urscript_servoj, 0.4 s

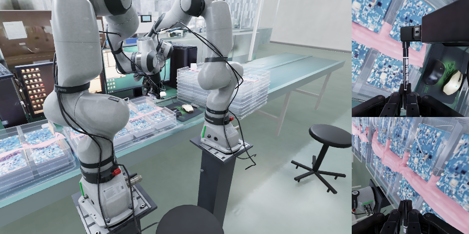R joints 2 12 -1 -128 43 109 -53, 433 -141 182, -33 64 -70, 32 -62 -72, 10. L joints -50 7 -3 -135 -8 160 -74, 345 -176 184, 14 -27 -95, 44 -85 30, 9. Camera -581 424 647, 69 -54 -48, -62 -79 1
servoj([0.0286, 0.2082, -0.0261, -2.2387, 0.7430, 1.8973, -0.9312]) # right
rq_move(226) # right
servoj([-0.8806, 0.1269, -0.0579, -2.3584, -0.1401, 2.7891, -1.2960]) # left
rq_move(230) # left

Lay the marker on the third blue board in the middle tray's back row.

servoj([0.0328, 0.2566, -0.0144, -2.1694, 0.7479, 1.8905, -0.9038]) # right
rq_move(255) # right
servoj([-0.8800, 0.1251, -0.0612, -2.3576, -0.1403, 2.7864, -1.2944]) # left
rq_move(255) # left
